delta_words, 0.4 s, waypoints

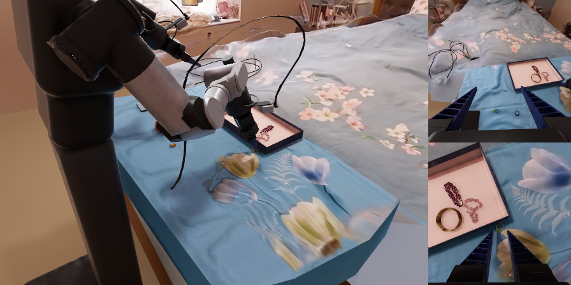R 137 662 955, 41 90 11, 25 0 -97, 34. L -80 465 1247, 74 57 36, 44 -1 -90, 103. Camera 695, 0 56 83, 100 0 0

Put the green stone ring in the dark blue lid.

R right 5 down 20 away 3 tipaway 0 close 1
